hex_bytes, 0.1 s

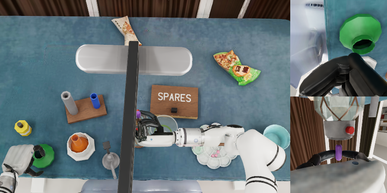R -24 966 386, -51 0 86, -86 -2 -51, 13, tips 2 103 113, -13 117 145, -18 70 92, -34 75 80, -51 77 69. L -351 1131 265, 49 87 1, -2 0 100, 50, tips 0 91 126, 16 135 147, 20 69 88, 37 74 78, 53 77 69. Camera 1209, 0 91 42, 100 0 0

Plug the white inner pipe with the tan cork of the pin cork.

825801800800800800FFF800800800800800800800800800800800800800800800800800800800800800738800800800800800800800800800800800800800800800
